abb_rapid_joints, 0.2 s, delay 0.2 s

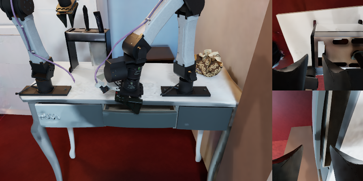R joints 124 95 53 -44 12 33, -125 -93 12, 14 16 -98, 99 0 14, 57. L joints -16 78 89 -76 -4 -8, 255 240 238, 41 -6 -91, -13 -99 0, 29. Camera -810 -101 489, 86 1 -51, 1 -100 0
T_ROB_R: MoveAbsJ [123.7,94.8,52.9,-44.4,11.8,32.8], vmax, fine, tool0;
T_ROB_R: g_MoveTo 56.5;
T_ROB_L: MoveAbsJ [-16.5,78.4,88.7,-76.4,-3.7,-8.4], vmax, fine, tool0;
T_ROB_L: g_MoveTo 29.2;

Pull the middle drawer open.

T_ROB_R: MoveAbsJ [123.8,100.1,47.0,-36.5,11.8,33.2], vmax, fine, tool0;
T_ROB_R: g_MoveTo 56.3;
T_ROB_L: MoveAbsJ [-16.1,76.5,84.1,-73.2,-3.7,-8.4], vmax, fine, tool0;
T_ROB_L: g_MoveTo 28.0;
